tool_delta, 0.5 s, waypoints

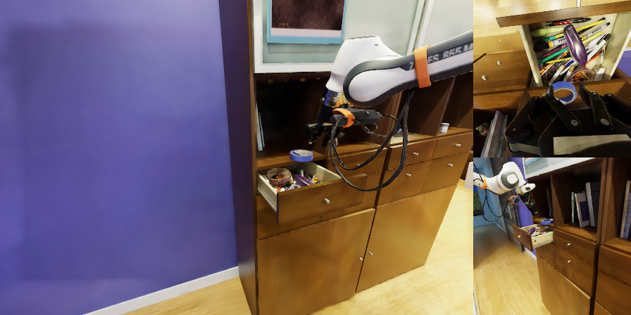R 295 200 646, -8 92 38, -98 -1 -19, 55. Camera 281, -2 34 94, 100 6 0

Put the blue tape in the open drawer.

R444548530501490499495
